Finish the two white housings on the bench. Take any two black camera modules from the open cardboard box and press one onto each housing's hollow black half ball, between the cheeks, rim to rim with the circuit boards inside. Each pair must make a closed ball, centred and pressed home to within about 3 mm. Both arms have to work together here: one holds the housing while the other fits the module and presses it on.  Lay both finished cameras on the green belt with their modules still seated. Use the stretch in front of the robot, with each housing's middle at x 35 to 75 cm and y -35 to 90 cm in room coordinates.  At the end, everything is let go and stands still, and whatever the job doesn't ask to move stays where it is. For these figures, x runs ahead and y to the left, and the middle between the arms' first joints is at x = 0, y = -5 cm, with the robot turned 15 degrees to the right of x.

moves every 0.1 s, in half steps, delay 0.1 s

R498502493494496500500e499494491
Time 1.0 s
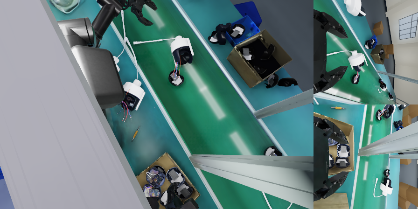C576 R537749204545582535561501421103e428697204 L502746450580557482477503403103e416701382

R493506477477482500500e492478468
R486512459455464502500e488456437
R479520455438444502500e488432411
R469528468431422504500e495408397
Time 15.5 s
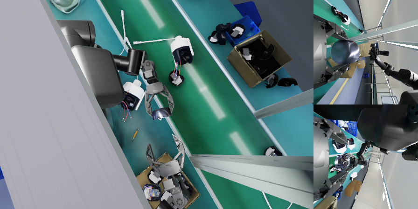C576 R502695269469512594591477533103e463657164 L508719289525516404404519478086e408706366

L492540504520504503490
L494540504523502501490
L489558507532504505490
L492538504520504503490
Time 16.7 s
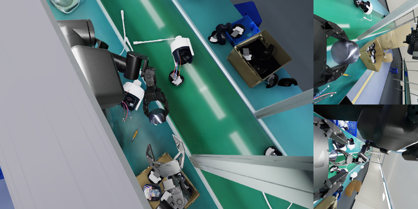C576 R502695269469512594591477533103e463657164 L503749293516564425402517493086e411704372

L492538499520504503490
L494536498520504503490
L493558508530504504490
L492538497520504503490
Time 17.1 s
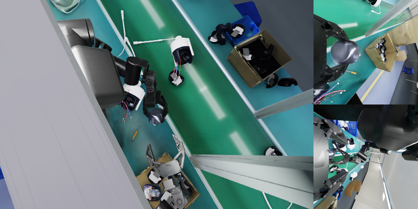C576 R502695269469512594591477533103e463657164 L501760296513578439401515498086e415705372

L494540498520502503490
L494558506530502504490
L493542496520504505490
L495540496520504503490
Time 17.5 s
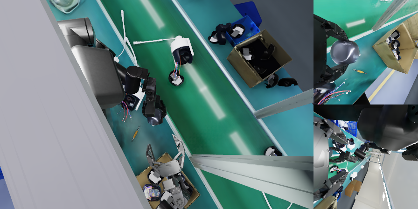C576 R502695269469512594591477533103e463657164 L499771298509589456401511502086e419707369

L496558507532504505490
L491540495520504505490
L498540487518504502490
L499558491528502503490
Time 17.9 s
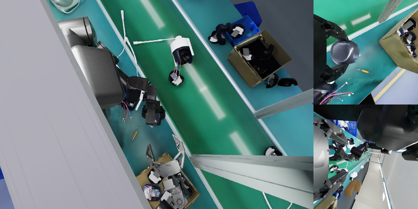C576 R502695269469512594591477533103e463657164 L497782299505596473400507506086e425709363

L494542481520502505490
L501534479516502503490
L505540487518502502490
L499540478516504501490
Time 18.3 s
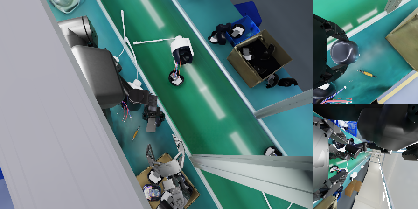C576 R502695269469512594591477533103e463657164 L497791299503599487400504507086e429710356

L501522484510502501490
L504518489e526498492
L506520494504500499490e526498498
L506520500505502497490
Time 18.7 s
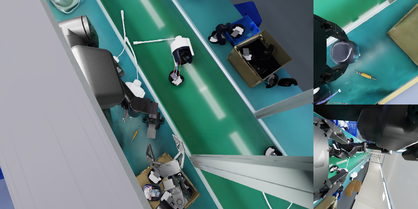C576 R502695269469512594591477533103e463657164 L496798296500600495400501509086e434711350

L506516496503502499490
L502514494
L503512492503502499490
L503512492
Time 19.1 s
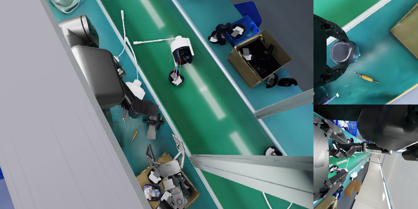C576 R502695269469512594591477533103e463657164 L496801296500600497400500509086e436711349

L504512493503500499490e521498494
L504508495e523496501
L508500496
L507498498
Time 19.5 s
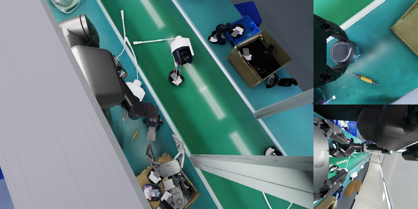C576 R502695269469512594591477533103e463657164 L495804295500600498400500509086e438710348

L504500499
hold
hold
hold
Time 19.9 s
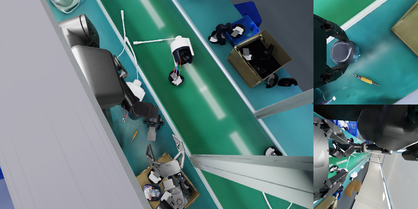C576 R502695269469512594591477533103e463657164 L496804295500600499400501509086e439710348

L501498498500500500517
L501500498500500500517
L500500500500500500515
L500500500500500500508
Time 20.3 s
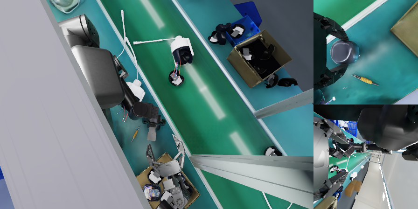C576 R502695269469512594591477533103e463657164 L496804295501600499400501509097e439710348

hold
hold
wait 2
L499454502
L499408502
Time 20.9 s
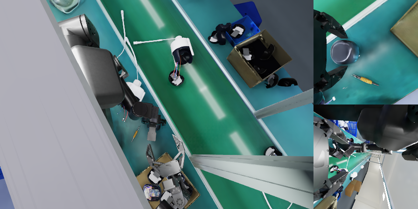C576 R502695269469512594591477533103e463657164 L496802295500600499400500509103e439710349

L497396522498504499500
L488408547496508499500
L478426577496508499500
L472436590496508501500
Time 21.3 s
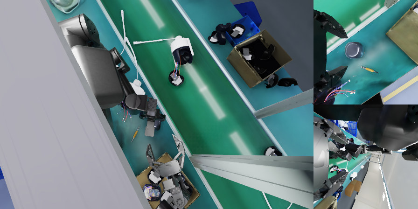C576 R502695269469512594591477533103e463657164 L493783301499600497401500513103e438708361

L468442599496508501500e475462618
L468442599496510501500e473452616
L476448589498510499500
L481456576498506499500
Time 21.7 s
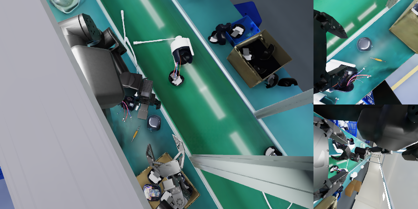C576 R502695269469512594591477533103e463657164 L487772318498600493402499520103e433701382

L483466557498504499500
L479476561497506501500
L477482566496508501500
L486488552
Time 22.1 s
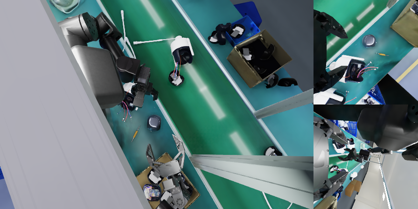C576 R502695269469512594591477533103e463657164 L483765329497599490403499525103e427692395

L482496553497506501500
L476498557493512502500e474430557
L486498559499506502500
L484498558499506502500
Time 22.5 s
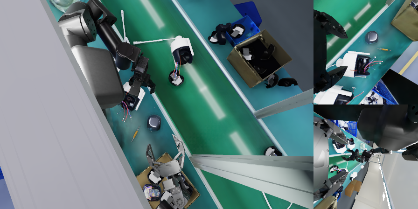C576 R502695269469512594591477533103e463657164 L479764340495599486405499530103e422681405

L479498561496510501500
L484498558500506500500
L483494556499506502500
L480488552496508501500
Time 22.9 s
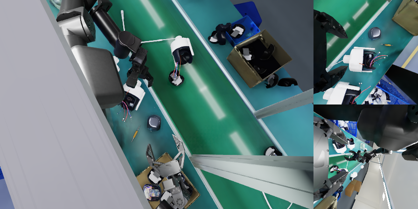C576 R502695269469512594591477533103e463657164 L475764348494598483407500536103e419670412

L486490559
L479476567499506502500
L472460575497510503500
L488472568502506501500
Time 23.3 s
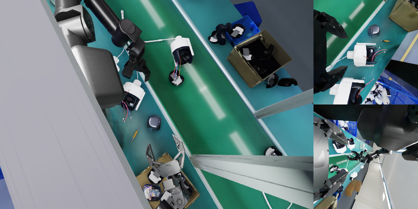C576 R502695269469512594591477533103e463657164 L471759358492597479409501541103e417657417

L499490534
L502498507
hold
hold
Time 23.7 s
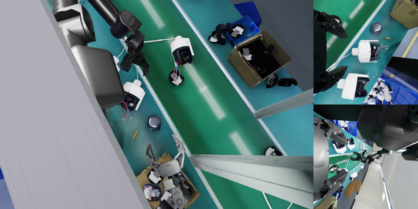C576 R502695269469512594591477533103e463657164 L470757364491598480410500543103e416648419

hold
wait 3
L498530493500500500477
L496560486500498500477
L489548482499498502481
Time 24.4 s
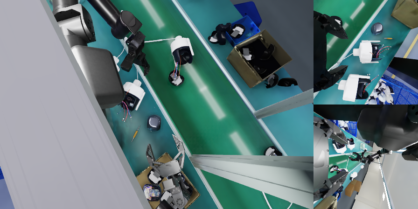C576 R502695269469512594591477533103e463657164 L471758365492598481410501543100e416650419

L487548481499500504492
L491562482
L489548482
L488546479
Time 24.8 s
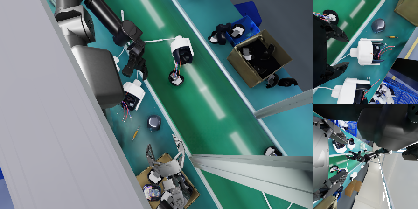C576 R502695269469512594591477533103e463657164 L470771362492598481409500542080e416661416

L491560482500498500500
L487546483
L487542481
L491546484
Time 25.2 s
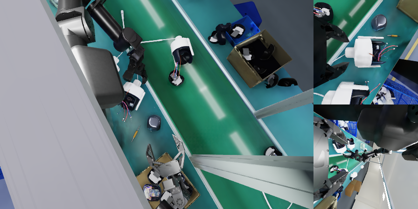C576 R502695269469512594591477533103e463657164 L469780359492598481409501541080e417668413

L486548478
L488528485
L490524486
L491524489
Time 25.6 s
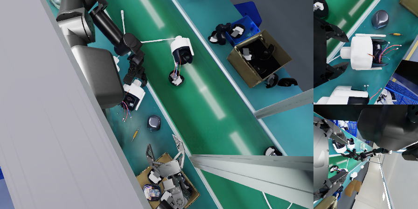C576 R502695269469512594591477533103e463657164 L469786357492598481409500541080e417672411

L489524488
L491520489
L491518490
L491518490
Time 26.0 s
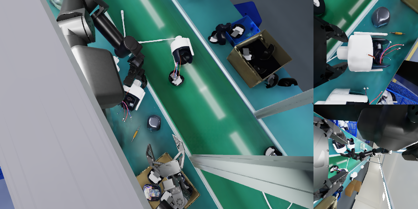C576 R502695269469512594591477533103e463657164 L468791356492598481409501541080e417675409

L491518490
L491516489
L492512491
L494506494
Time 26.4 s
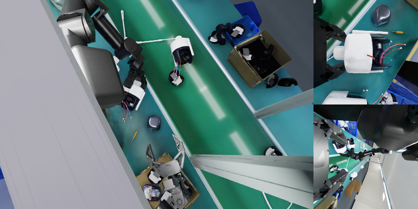C576 R502695269469512594591477533103e463657164 L468793355492598481409500541080e418677408

L493504496
L493502496
L493502496
L493502496
L497502497
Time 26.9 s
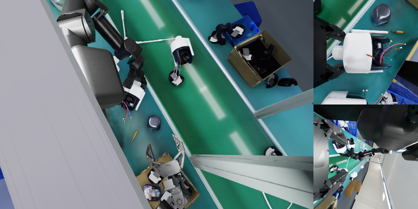C576 R502695269469512594591477533103e463657164 L467794355492598481409500541080e418678408

hold
hold
hold
hold
L497500497500500500460
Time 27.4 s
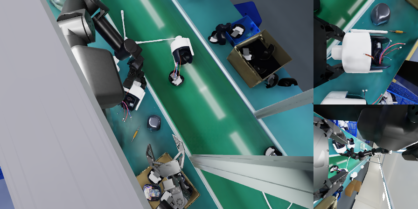C576 R502695269469512594591477533103e463657164 L467794355491598481409500541080e417678407

L494500492500500500460
L496500492500500500460
L499498491498500499460
L498498493497500501460
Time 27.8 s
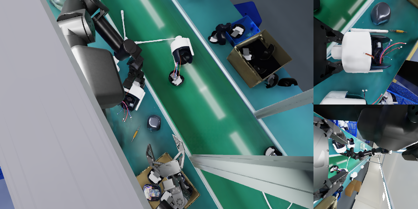C576 R502695269469512594591477533103e463657164 L467794355492598481409500541061e417678407

L498498493497500501460
L499498496
hold
hold
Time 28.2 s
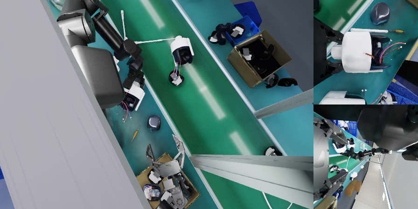C576 R502695269469512594591477533103e463657164 L466794354491598481409500541061e417678407

hold
L496478499500492500490
L491456497500482500490
L491466497501474498490
L494486500501470498490
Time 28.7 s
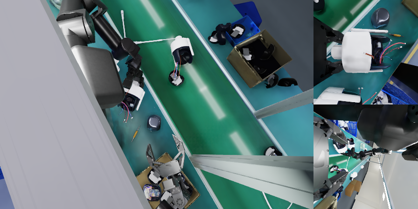C576 R502695269469512594591477533103e463657164 L466790353492598480406500535061e416675409

L492498499500468500490
L494498498500468500490
L494498498500468500490
L496496499498468499490
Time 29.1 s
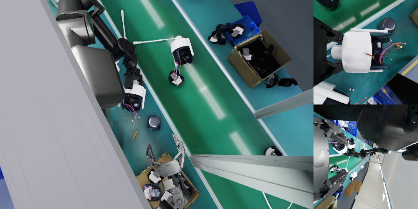C576 R502695269469512594591477533103e463657164 L465789354498598479400500509061e412674409

L496506499498478499490
L494514498500490500490
L494516498
L498514499500496500490
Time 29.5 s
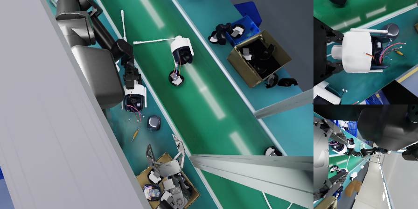C576 R502695269469512594591477533103e463657164 L464790353501598479400500496061e410674408

L497516501500494500490
L496516501
L496514501500496500490
L500508500
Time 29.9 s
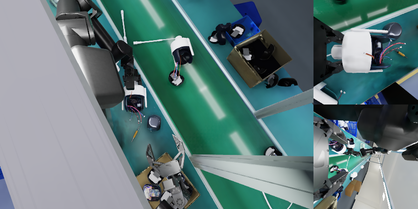C576 R502695269469512594591477533103e463657164 L463793353502598479400500493061e409676407

hold
hold
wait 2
R498504499e499504502
R493520502496498501500e497510503
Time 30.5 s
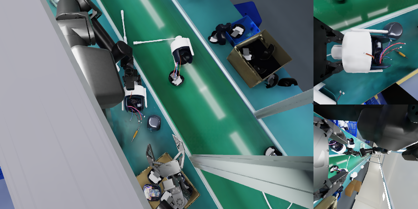C576 R502695269469512594591477533103e463657164 L463794353502598478400500492061e409676406

R484542503491496501500e494518504
R477560507489496501500e493526508
R469578511485494501500e492534512
R461592516482492502500e492544516
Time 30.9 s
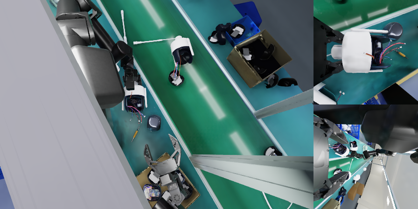C576 R498703269466518592591479537103e462660165 L463794353502598478400500492061e409676406

R452604522480488502500e495552521
R444614528478484503500e497558527
R440618533477482500500e504562533
R438618540475478498500e510564539
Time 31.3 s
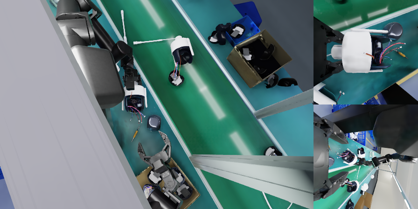C576 R487729273457534584586489549103e461671170 L463794353502598479400500492061e409676406

R435622543474474495500e518568546
R438618546476470490500e524566553
R442616548475466485500e533564558
R452612547473464480500e542560563
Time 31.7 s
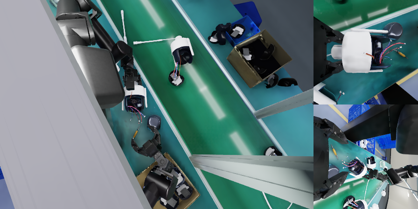C576 R473756280444552565574496567103e464683180 L463794353502598479400500492061e409676406

R467606542473464474500e549554567
R483598537476462471500e553546569
R502592532476460464500e560538573
R524582529478462459500e562530572
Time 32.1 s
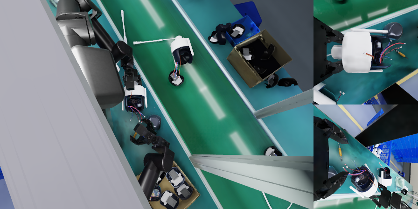C576 R467777285443571540557499582103e472693191 L463794353502598479400500492061e409676406

R542568527479462457500e561520569
R558558522481464456500e560514567
R571544526486468453500e557506562
R577534522488470454500e553498556
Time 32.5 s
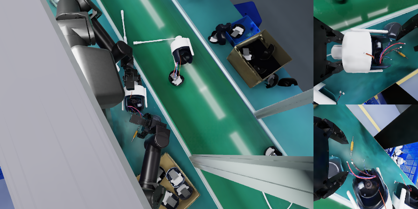C576 R476794290465593512531499595103e484698206 L463794353502598479400500492061e409676406

R577520522491474459500e548496550
R573512521491478463500e540494543
R564506517494482468500e533494534
R545500515497486478500e525494525
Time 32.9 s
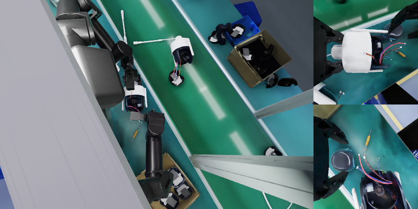C576 R491798294492600501514500599103e493697215 L463794353502598479400500492061e409676406

R528498510498492487500e516496514
R513498505499496496500e506498506
hold
hold
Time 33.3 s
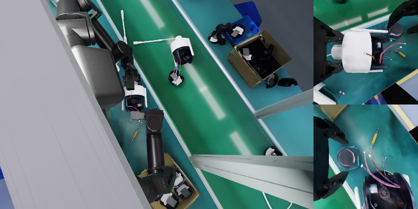C576 R496798295500600500509500600103e496696218 L463794353502598479400500492061e409676406

hold
hold
R500506500
R502510501500502500500
R502510501
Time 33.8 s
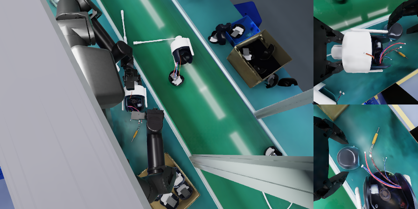C576 R496799295500600500509500600103e496696218 L463794353502598479400500492061e409676406

R499510502
R499510502
R497508501
R497508501
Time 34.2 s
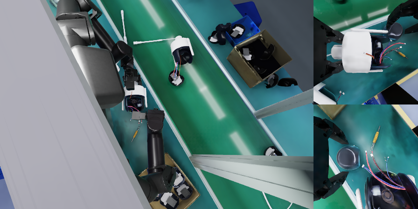C576 R497801295500600500510500600103e495697219 L463794353502598479400500492061e409676406

R496510501
R496510501
R496510501
R497510501
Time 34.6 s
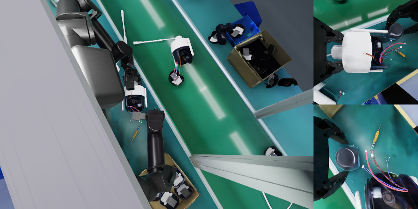C576 R497802295500600500510500600103e495697219 L463794353502598479400500492061e409676406

R496510501
R496510501
R495510503
R497506501
